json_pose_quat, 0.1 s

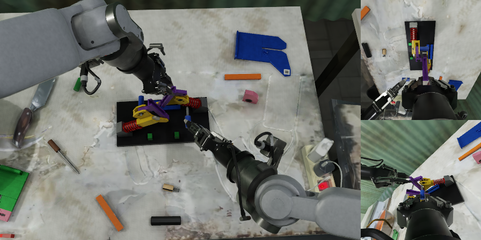R 431 -43 150, 71 54 -44, 1 -64 -77, 12. L 504 -5 179, 1 -42 -91, 100 1 1, 18. Camera 119 -7 996, 35 -2 -94, -5 -100 0
{"right": {"position": [0.431, -0.043, 0.150], "rotation": [0.392, -0.835, 0.157, -0.353], "gripper": 0.012}, "left": {"position": [0.504, -0.005, 0.179], "rotation": [0.157, 0.689, 0.692, -0.150], "gripper": 0.018}}

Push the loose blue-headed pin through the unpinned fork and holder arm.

{"right": {"position": [0.432, -0.044, 0.149], "rotation": [0.390, -0.835, 0.158, -0.354], "gripper": 0.000}, "left": {"rotation": [0.158, 0.689, 0.692, -0.149], "gripper": 0.000}}
